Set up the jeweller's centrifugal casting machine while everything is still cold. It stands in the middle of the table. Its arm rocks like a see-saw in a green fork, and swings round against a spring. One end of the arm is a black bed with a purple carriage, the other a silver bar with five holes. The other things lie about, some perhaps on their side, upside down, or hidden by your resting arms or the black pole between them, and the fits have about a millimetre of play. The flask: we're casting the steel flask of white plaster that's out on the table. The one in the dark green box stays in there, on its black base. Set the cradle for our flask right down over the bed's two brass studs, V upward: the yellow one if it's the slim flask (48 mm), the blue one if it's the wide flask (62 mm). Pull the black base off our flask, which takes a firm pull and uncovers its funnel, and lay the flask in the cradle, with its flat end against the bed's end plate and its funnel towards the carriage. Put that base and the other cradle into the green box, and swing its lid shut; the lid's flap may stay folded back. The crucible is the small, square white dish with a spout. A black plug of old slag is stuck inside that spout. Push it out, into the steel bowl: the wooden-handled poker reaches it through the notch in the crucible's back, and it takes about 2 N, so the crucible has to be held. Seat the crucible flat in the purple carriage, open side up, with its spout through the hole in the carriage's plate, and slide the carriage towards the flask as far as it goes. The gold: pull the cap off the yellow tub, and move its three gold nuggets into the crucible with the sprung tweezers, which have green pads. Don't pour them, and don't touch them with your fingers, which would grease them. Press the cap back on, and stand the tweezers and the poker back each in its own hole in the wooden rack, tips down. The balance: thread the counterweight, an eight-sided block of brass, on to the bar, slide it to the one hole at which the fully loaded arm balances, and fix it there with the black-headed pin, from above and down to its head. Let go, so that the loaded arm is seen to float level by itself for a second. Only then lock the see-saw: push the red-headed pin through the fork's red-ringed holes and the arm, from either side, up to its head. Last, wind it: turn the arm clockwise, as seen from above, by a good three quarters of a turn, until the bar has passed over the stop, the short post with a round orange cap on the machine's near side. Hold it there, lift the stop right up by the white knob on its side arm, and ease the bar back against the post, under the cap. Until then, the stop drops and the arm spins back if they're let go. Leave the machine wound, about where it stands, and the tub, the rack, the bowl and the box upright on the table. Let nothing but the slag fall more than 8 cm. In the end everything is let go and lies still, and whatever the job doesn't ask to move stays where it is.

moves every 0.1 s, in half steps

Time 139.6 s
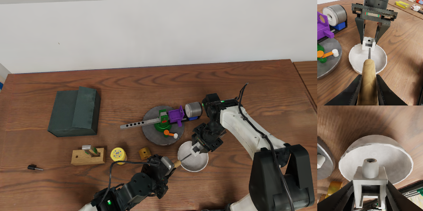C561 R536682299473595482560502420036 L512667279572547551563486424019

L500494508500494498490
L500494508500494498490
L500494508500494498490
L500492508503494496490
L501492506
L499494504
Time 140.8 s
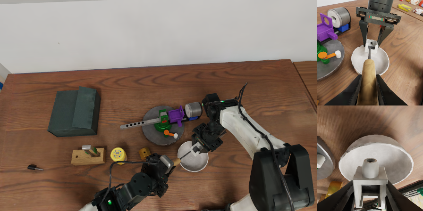C561 R535682299473595482560502420036 L512666281571545554565486426019

R486502497498498500490
R487504495
R489500496
R489498494496504499490
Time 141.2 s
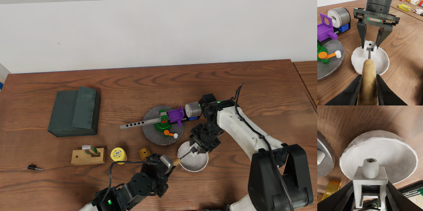C561 R533682299474595482562502422036 L512666281571545554565486426019

R489496492496504499490
R487494492496506499490
R487492492496506499490
R487488492498506500490
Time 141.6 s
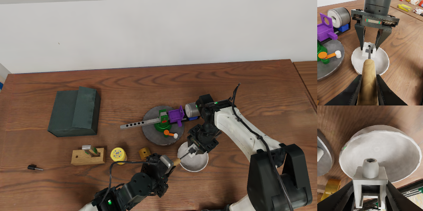C561 R532682298475595481562501422036 L512666281571545554565486426019

R488486490
R488482490
R488480488
R488482486
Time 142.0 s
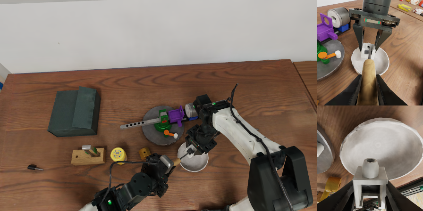C561 R530681297475595482562501421036 L512666281571545554565486426019

R492484488
R496488491
R500490492
R499492494
